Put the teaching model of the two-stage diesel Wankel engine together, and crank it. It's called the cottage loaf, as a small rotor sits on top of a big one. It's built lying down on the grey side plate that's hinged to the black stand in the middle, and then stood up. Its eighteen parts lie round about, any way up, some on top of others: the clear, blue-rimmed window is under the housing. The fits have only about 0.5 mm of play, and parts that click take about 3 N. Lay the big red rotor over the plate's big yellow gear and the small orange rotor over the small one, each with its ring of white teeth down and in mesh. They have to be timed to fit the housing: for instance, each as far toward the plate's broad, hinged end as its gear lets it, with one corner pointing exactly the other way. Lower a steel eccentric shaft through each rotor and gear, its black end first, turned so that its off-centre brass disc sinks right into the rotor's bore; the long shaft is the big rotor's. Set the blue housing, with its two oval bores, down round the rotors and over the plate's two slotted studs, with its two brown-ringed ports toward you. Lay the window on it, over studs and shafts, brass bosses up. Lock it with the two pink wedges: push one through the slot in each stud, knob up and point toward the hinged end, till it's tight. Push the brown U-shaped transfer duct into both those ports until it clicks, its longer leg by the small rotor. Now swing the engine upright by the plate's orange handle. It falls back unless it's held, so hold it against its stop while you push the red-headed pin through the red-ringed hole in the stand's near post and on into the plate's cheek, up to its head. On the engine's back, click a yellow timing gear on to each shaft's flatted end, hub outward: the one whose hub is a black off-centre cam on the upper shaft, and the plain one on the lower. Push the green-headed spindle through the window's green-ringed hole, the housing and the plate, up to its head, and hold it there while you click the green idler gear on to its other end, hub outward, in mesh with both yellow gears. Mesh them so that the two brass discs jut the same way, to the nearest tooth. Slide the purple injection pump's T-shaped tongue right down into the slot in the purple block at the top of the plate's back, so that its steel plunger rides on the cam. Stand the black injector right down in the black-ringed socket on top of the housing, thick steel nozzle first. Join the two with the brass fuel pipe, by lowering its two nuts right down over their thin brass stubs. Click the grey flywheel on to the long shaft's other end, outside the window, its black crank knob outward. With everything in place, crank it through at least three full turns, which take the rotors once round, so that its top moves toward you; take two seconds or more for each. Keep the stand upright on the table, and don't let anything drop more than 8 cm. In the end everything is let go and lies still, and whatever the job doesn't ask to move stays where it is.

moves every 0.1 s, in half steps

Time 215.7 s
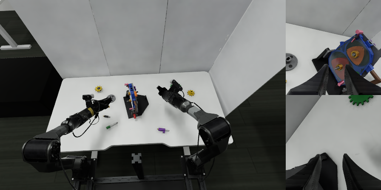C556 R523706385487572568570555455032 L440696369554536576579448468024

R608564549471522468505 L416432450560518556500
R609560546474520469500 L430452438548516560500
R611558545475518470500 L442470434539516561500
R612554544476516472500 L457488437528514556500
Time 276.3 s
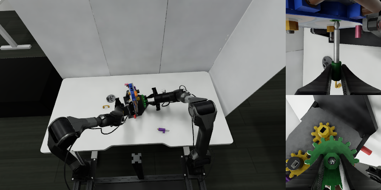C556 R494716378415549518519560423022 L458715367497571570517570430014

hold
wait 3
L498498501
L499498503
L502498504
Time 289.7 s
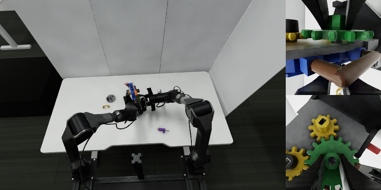C556 R486715378416550520518561423022 L472715372490571569518570431014

R477498487501492502490 L527500504501510493490
R477498487499492503490 L527500504501510493490
R477498487501492502490 L527500504501510493490
R478498489501492502490 L527500504501510493490
R478498489499492503490 L527500504501510493490
R484498491501494502490 L522500502502508495490
R487498493500496500490 L514500501501506497490
R494500497 L509500500501504497490
R497500499500500500490 L504500500499502498490
R500500500 L502500499
R500500500500500500514 L502500499500502500514
R499500498500500500512 L502500499500502500512
R499500498500500500509 L502500499500502500509
hold
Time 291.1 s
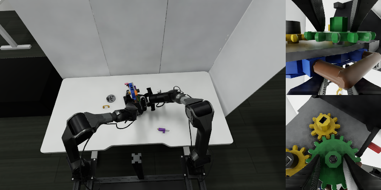C556 R486715378415550520518561423033 L472714372490571570518570431024

R502504499 L501504497
R503506501 L501504497
R503506501 L499504498
R503504501 L496504497
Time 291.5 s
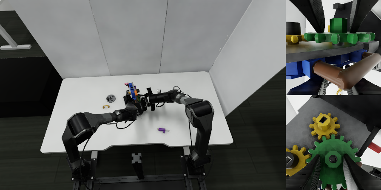C556 R486715378415549520518561423033 L473714372491571570518570431024

R503504501 L496504497
R502504499 L496504497
L497502499
hold
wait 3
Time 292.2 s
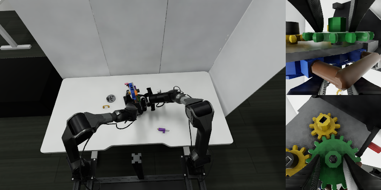C556 R486715378415550520518561423033 L472715372491571570518570431024

L499500498500500500476
L500500500500500500476
L500500500500500500488
L500500500500500500488
L500500500500500500488
R497502499 L502500499
R496502497 L503500501
R495502498 L505500502
R492502498 L507500501
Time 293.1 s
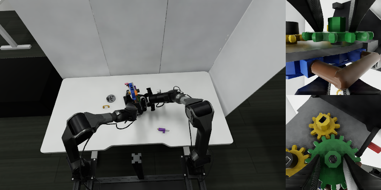C556 R486715377416550520518561423033 L472715372491571569517570431013

R492500498 L510500501
R492500498 L512500501
R494500497 L512500501
R495500498 L512500501
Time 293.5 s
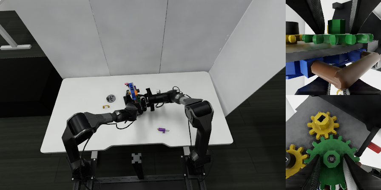C556 R485715377416550519519561423033 L472715372490571570517570431013

L512500501
L512500501
L510500501
L508500502
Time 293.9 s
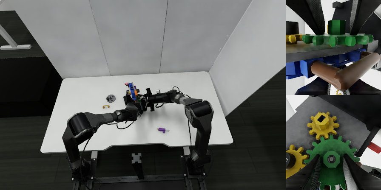C556 R485715377416550520518561423033 L472715372489571569518570431013

L508500502
L508500502
L508500502
L508500502
L504500500
L500500500500500500490
L500500500500500500514
L500500500500502500512
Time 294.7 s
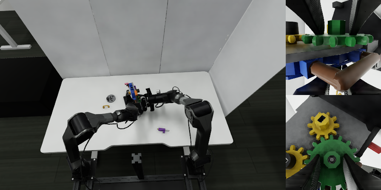C556 R485715377416550520518561423033 L472715372489571569517570431020

L500500500500502500509
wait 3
L501486488
L503476476
L503464467
